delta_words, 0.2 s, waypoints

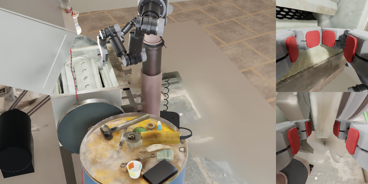R -307 1498 2386, -66 73 -17, -25 0 97, 60. L -257 1350 2146, -9 80 59, -24 -59 77, 0. Base. Head 24 60. Camera 1378, 0 61 79, 100 0 0

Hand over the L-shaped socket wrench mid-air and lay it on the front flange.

R left 3 up 3 near 1 tipleft 1 open 3 B500500500
